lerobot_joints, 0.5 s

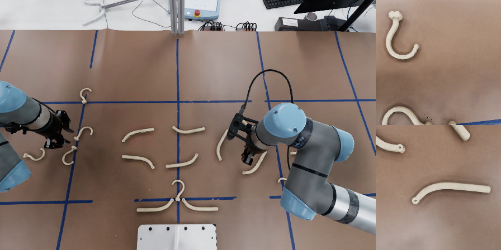R joints 30 -75 114 -87 109 6, 357 -254 82, 0 0 -100, 88 -47 0, 31. L joints -43 -98 -103 -107 -119 -141, 437 400 55, 0 0 -100, 99 -13 0, 40. Camera 190 -22 798, 36 -3 -93, -3 -100 2
{"right_j1.pos": 29.8, "right_j2.pos": -74.9, "right_j3.pos": 113.6, "right_j4.pos": -87.4, "right_j5.pos": 109.5, "right_j6.pos": 5.6, "right_grip.pos": 36, "left_j1.pos": -43.0, "left_j2.pos": -98.0, "left_j3.pos": -102.6, "left_j4.pos": -107.2, "left_j5.pos": -119.1, "left_j6.pos": -141.0, "left_grip.pos": 45}

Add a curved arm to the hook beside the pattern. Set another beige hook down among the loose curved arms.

{"right_j1.pos": 30.4, "right_j2.pos": -69.4, "right_j3.pos": 107.1, "right_j4.pos": -86.6, "right_j5.pos": 110.2, "right_j6.pos": -20.5, "right_grip.pos": 35, "left_j1.pos": -41.6, "left_j2.pos": -96.5, "left_j3.pos": -103.2, "left_j4.pos": -108.8, "left_j5.pos": -118.2, "left_j6.pos": -161.9, "left_grip.pos": 45}
